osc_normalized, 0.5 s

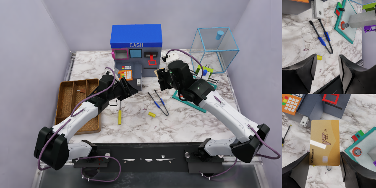R 308 -87 303, 80 31 -52, 39 -92 4, 54. L 300 78 194, 63 -60 -49, -7 -68 73, 40. Camera -160 21 979, 49 1 -87, 0 -100 -1

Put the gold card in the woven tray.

[-0.008, 0.000, -0.011, -0.004, 0.013, 0.013, -0.18, 0.114, -0.219, 0.274, -0.490, 0.139, -0.151, 0.03]
